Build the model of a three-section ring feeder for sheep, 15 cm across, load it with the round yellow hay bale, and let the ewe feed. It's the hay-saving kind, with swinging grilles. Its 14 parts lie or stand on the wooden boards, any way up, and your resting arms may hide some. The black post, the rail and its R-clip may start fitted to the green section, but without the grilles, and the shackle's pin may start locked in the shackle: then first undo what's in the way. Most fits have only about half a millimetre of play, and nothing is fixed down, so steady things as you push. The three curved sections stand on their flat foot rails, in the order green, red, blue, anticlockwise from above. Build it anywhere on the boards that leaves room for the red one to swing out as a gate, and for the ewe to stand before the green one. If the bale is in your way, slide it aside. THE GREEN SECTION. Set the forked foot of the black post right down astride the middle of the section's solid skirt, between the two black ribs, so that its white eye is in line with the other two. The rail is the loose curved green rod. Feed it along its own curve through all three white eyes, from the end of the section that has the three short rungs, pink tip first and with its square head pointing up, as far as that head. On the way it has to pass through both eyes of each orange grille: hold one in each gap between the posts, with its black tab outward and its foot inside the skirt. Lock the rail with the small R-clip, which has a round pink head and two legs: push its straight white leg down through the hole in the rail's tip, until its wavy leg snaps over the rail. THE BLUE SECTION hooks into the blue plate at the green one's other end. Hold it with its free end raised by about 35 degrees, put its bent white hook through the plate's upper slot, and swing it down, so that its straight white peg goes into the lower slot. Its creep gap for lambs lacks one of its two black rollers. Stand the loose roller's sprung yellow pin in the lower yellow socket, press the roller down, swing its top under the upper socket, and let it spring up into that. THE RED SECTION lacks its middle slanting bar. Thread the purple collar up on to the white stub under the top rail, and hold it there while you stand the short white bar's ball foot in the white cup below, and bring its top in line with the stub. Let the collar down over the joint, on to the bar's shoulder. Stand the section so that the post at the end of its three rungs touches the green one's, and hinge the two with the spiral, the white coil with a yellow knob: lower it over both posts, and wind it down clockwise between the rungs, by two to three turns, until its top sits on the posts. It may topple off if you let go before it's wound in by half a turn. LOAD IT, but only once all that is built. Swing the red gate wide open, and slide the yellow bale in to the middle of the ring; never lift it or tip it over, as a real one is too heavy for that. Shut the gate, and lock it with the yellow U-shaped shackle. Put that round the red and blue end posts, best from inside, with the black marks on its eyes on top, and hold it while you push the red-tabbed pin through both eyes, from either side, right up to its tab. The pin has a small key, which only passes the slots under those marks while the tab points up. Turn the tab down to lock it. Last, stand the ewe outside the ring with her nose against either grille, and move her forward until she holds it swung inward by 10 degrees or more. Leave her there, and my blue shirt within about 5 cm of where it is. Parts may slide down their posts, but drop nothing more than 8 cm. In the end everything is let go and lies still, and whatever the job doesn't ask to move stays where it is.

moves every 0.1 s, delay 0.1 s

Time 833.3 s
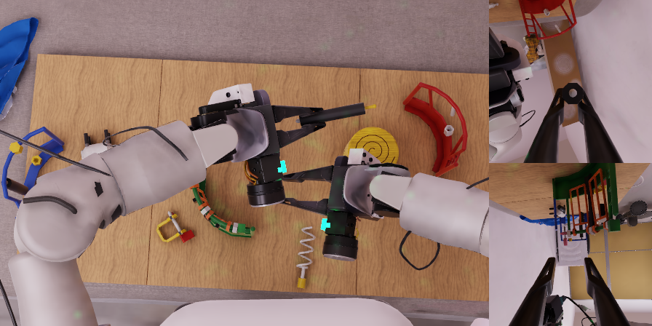C579 R513723283419558510483494402026e578675260 L524698303580552530479478595014e456664265

L511489498494497490490
L511491497494498490490
L510493497492497489490
L510495496489497489490
L507497498493498493490
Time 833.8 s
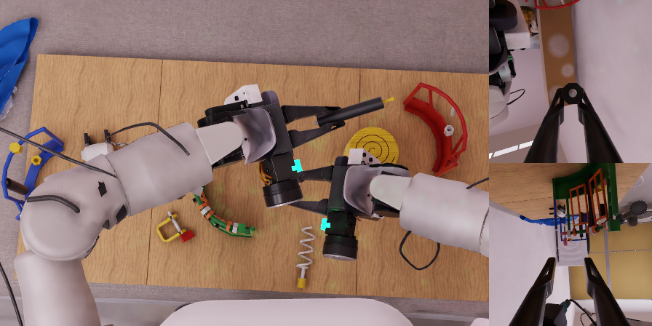C579 R513723283419558510483494402026e578675260 L529694302587540529471494596014e457666266

L506498498493497493490
L507497497489496490490
L505498497493498493490
L504497499493497493490
L506496499489496490490
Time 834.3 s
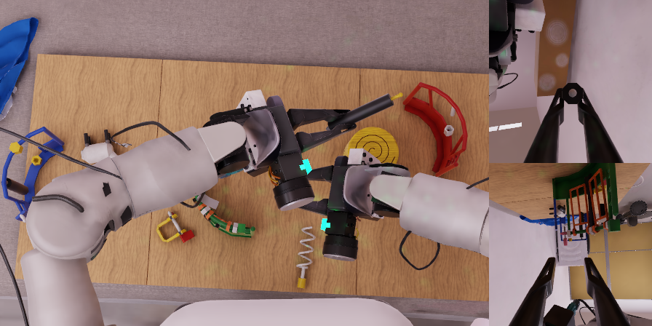C579 R513723283419558510483494402026e578675260 L531693301590533528466512593014e458669266

L506497498487496489490
L504497499487496489490
L503497500487495489490
L503497501487495489490
L502497501486496489490
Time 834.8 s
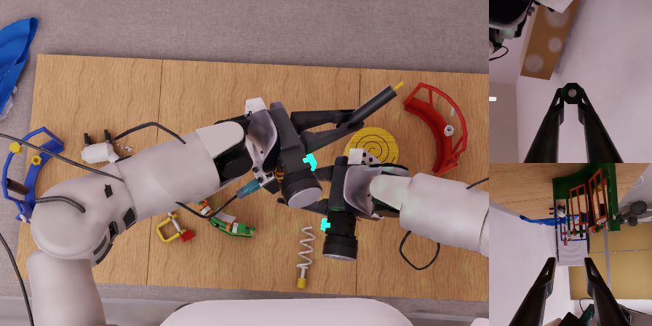C579 R513723283419558510483494402026e578675260 L533691301593521530464539584014e458673265

L501497501486495489490
L500498502487495490490
L499498502487496490490
L498498503488496490490
L498499503489496491490
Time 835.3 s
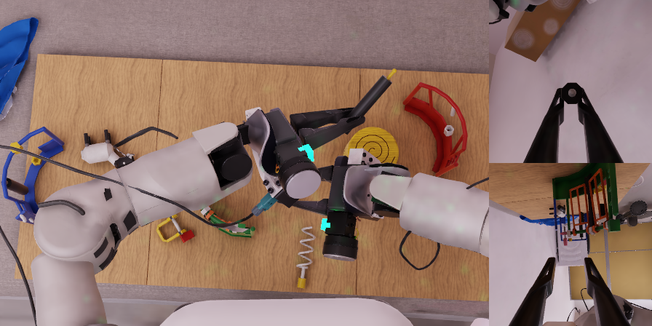C579 R513723283419558510483494402026e578675260 L533691301594512533468565569014e458678264

L498500503491497493490
L497500503493497495490
L497499503493497495490
L497499503493497494490
L497499502493498494490
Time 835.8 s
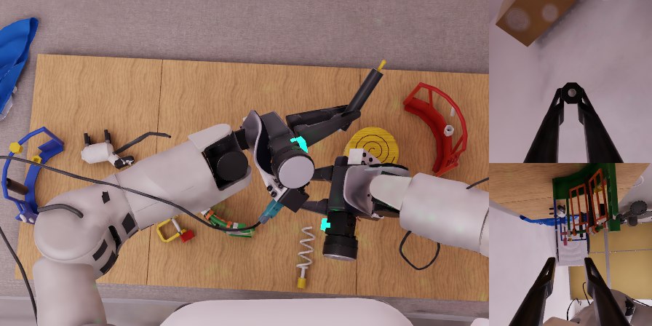C579 R513723283419558510483494402026e578675260 L532691303593507537472578556014e457681263

L497500502494498495490
L497500503494497495490
L497500503494497495490
L497500502494498495490
L497499502496498496490
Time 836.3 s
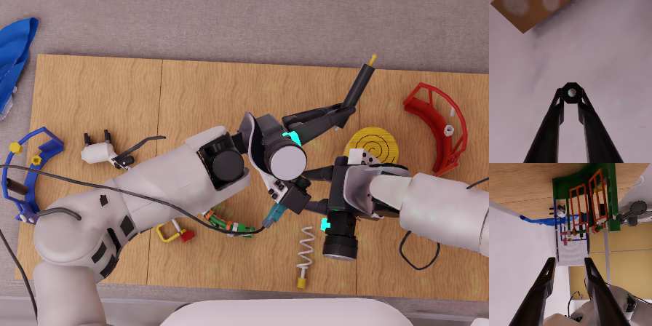C579 R513723283419558510483494402026e578675260 L531691304592503540478586546014e457683262

L498499501498499498490
hold
hold
hold
L497499502495498494490
L494499504490496489490
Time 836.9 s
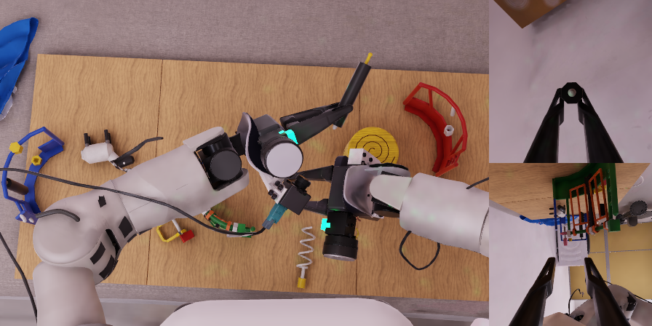C579 R513723283419558510483494402026e578675260 L530691304591501541480589542014e456684262

L491499505490494487490
L490498504491494486490
L490498503492494486490
L489497504493493486490
L487498504493493485490
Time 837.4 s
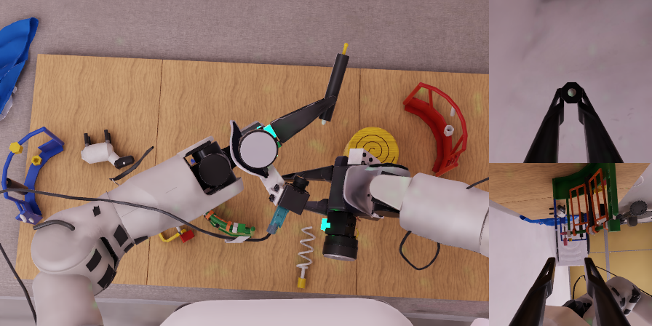C579 R513723283419558510483494402026e578675260 L526690306585487551500597526014e455689259

L486499504493493485490
L486500505493492487490
L485500505494492488490
L489500503496495491490
L489500503497495492490
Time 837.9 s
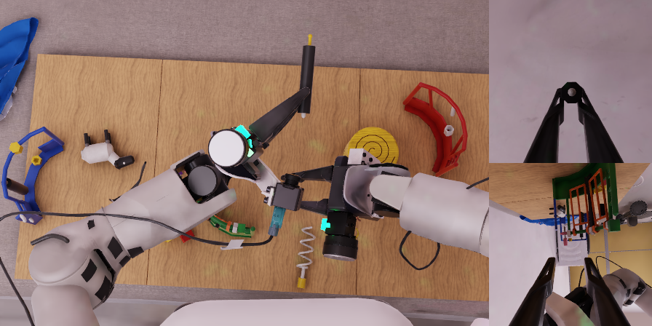C579 R513723283419558510483494402026e578675260 L519689308573474563520597516014e453694255

L487500503496493491490
L487501503496493491490
L487500503497493491490
L485499503498493491490
L486499502498493491490
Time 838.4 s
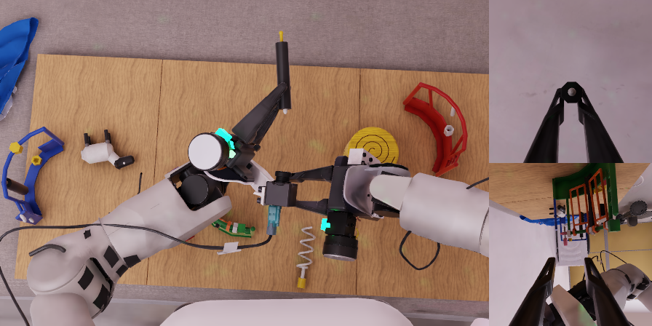C579 R513723283419558510483494402026e578675260 L512689309560467573534593514014e452697253

L486499501498492491490
L485498501499492491490
L485498501500492492490
L485498500500492492490
L485499499499492492490e502512488
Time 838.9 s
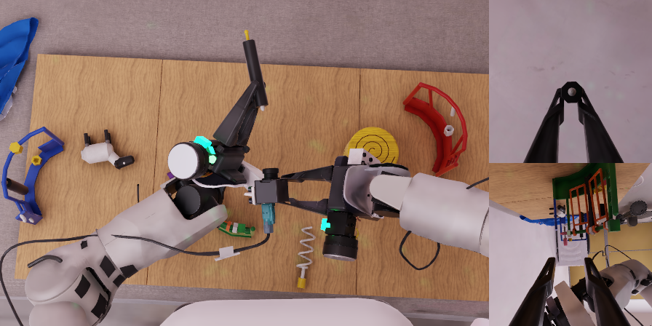C579 R513723283419558510483494402026e578675260 L505688310544460581546587518014e451700249

L484499500499492492490e504513486
L490500500500496494490
L491499499500496495490
L488500499499493493490
L485500499499492492490
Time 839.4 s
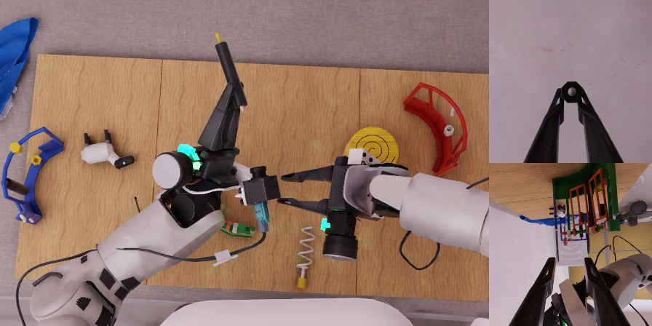C579 R513723283419558510483494402026e578675260 L498688309529456585554581523014e451704245

L489500499500495494490e506510489
L489501499499495495490e507511487
L487504499498494494490
L486504500498494494490
L486504500498494494490
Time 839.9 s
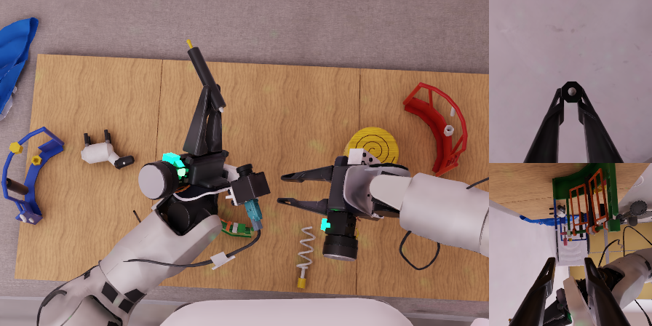C579 R513723283419558510483494402026e578675260 L491689309515456588560575528014e453707240

L487505500497494494490e507508489
L487507501497495495490e509509488
L487508501497495495490
L487508501497494495490
L489506501497495496490
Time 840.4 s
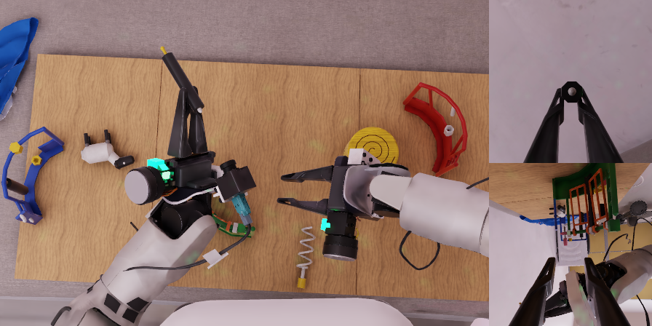C579 R513723283419558510483494402026e578675260 L485692309503459591564571530014e455710236

L489507501497496496490
L488509500497496496490e509506490
L487510500496495497490e511507488
L487510500496495496490
L488509501496495496490
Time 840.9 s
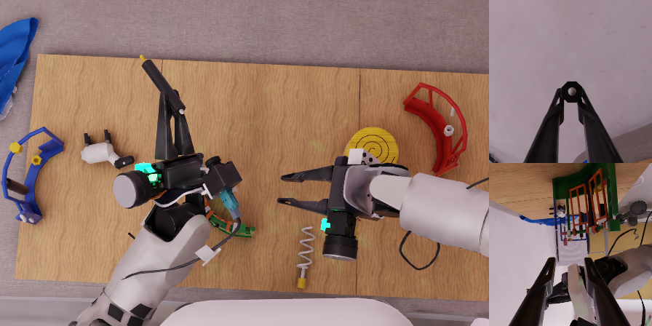C579 R513723283419558510483494402026e578675260 L478696309493464593566569531014e458712232

L492507501497497497490
L492507500497497497490
L490509500497496497490e508504493
L488510500496495497490e510504492
L489511499496496497490
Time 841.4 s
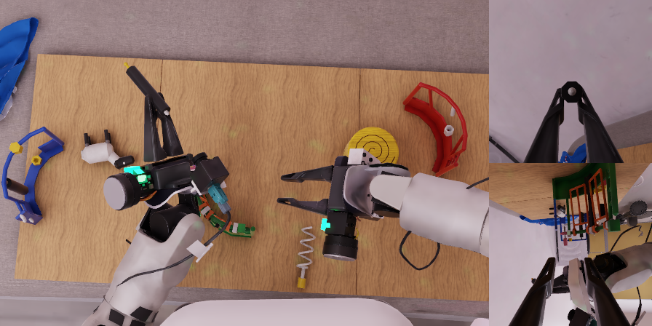C579 R513723283419558510483494402026e578675260 L473700309485470594567567532014e459713230

L489510500497496497490
L490509500497496497490
L491509499497496497490
L490511498496496497490
L489511498496496497490
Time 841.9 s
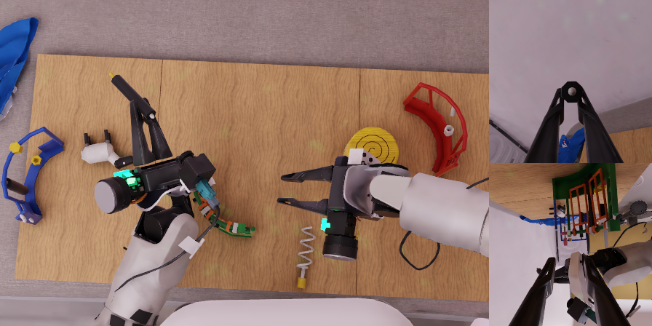C579 R513723283419558510483494402026e578675260 L468705309476478595569565533014e461714228

L489511498496496497490
L488511498496495497490e506502495
L489510498497496497490e507502495
L491510498497496497490
L490511497496496497490
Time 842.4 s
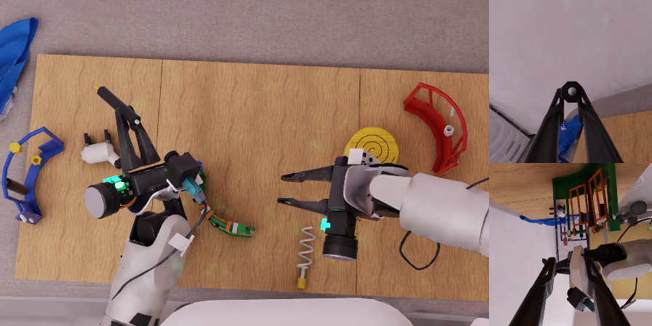C579 R513723283419558510483494402026e578675260 L463710308469484594570563534014e462714226

L489511497496496497490
L489511497496496497490
L489511496497495497490
L490510496497495497490
L490510496496496497490
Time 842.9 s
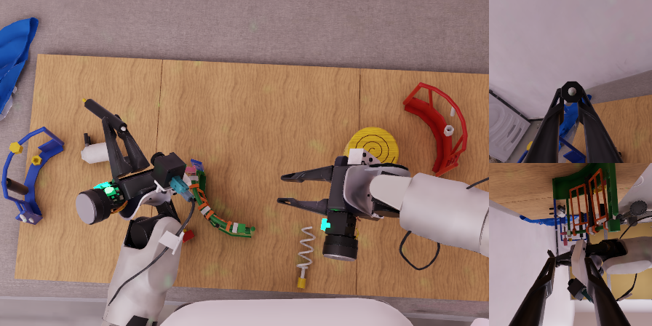C579 R513723283419558510483494402026e578675260 L457716306461492592571562535014e462714224

L489510496497496497490
L489510496497495496490
L489510496497495496490
L489511495497495496490
L492508496497496498490
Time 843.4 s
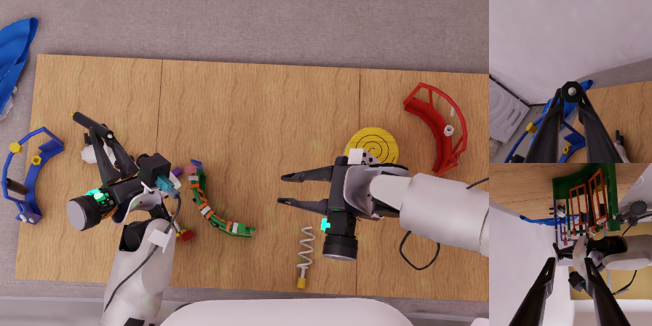C579 R513723283419558510483494402026e578675260 L452720304454499589572559537014e462715223

L492508496497496497490
L490508495497495496490
L488509494497494496490
L489509495498494496490
L490509495498494496490e506501498
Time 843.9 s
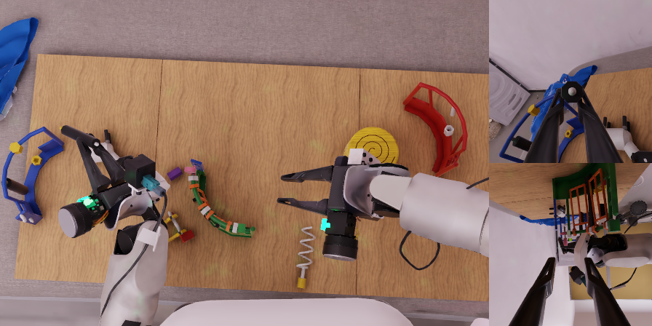C579 R513723283419558510483494402026e578675260 L447724302447506585572557541014e462715222

L489507495498494494490e507501499
L487506495498493493490
L486505495498492493490
L491504497499494495490
L491500499501493493490
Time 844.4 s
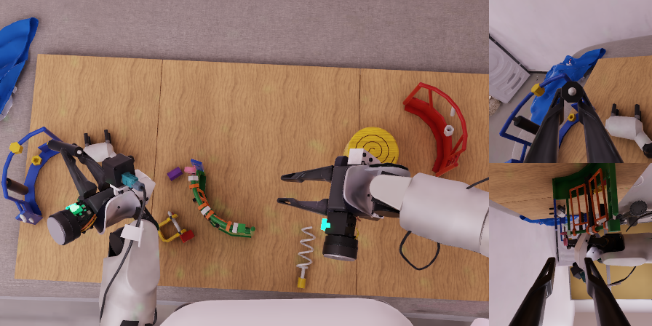C579 R513723283419558510483494402026e578675260 L441728299439515578572551547014e464715222

L488498499502490490490
L490497499502492492490
L490498499502492491490
L488498498502490488490
L488498498503489486490
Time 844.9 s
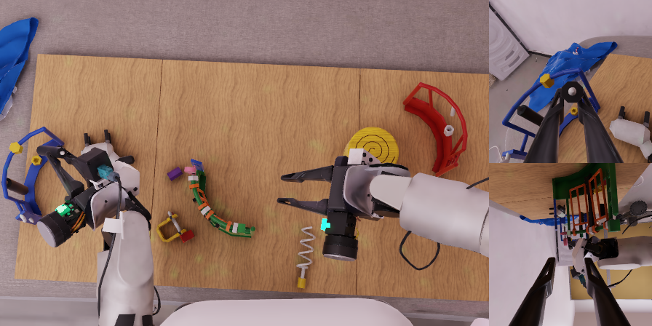C579 R513723283419558510483494402026e578675260 L435728298431524568571538559014e465715224

L489499498503489486490
L490499498502490486490
L491499498503490486490
L493500498503491485490
L494501498503491485490
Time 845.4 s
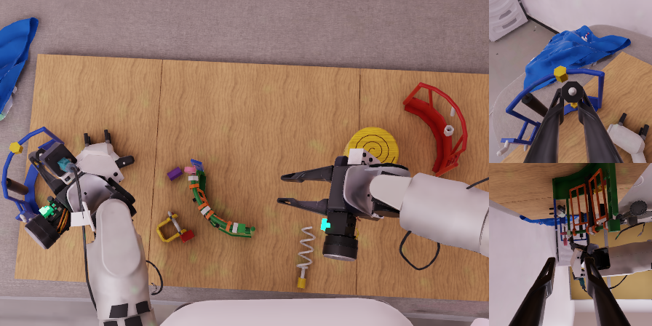C579 R513723283419558510483494402026e578675260 L430728297427539556566517573014e467714228

L494504499503492486490
L494506500503493487490
L495506500502494490490
L497506501501497495490
L498507502
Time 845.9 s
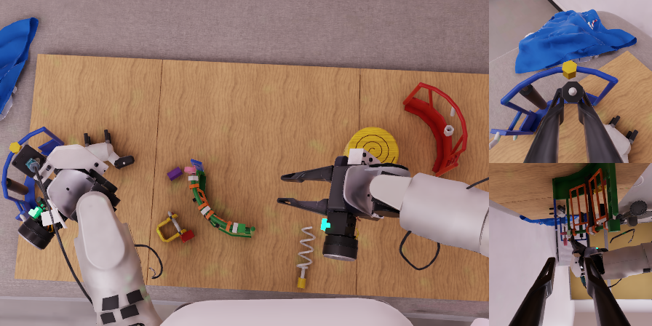C579 R513723283419558510483494402026e578675260 L427730296430552550558500581014e467713231

L497507503
L497505503
L497504502
L497504502
L498504502
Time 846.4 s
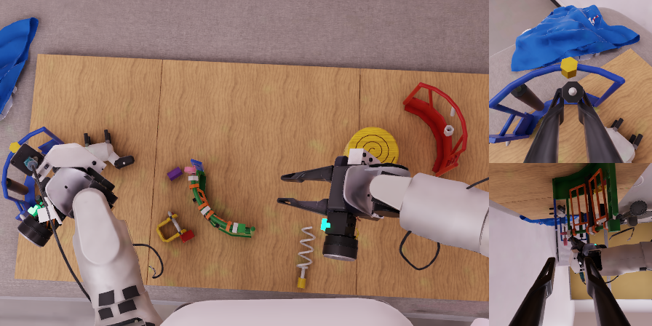C579 R513723283419558510483494402026e578675260 L426733297431553550558500581014e467713232

L498504502
L498503501
L498502501
L499502502
L499503502
